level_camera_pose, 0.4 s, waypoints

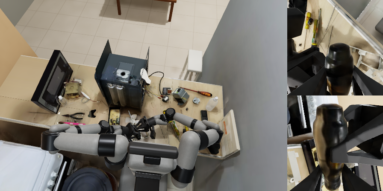R -28 1102 336, -91 25 -34, -32 -93 19, 26. L -20 1090 298, 74 67 2, -60 67 -44, 31. Camera 1242, 2 89 46, 100 -2 0
R493776334409525466468407519026 L495773325574567502440567456031

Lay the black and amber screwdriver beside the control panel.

R493776334409525466468407519042 L495773325574567502440567456000
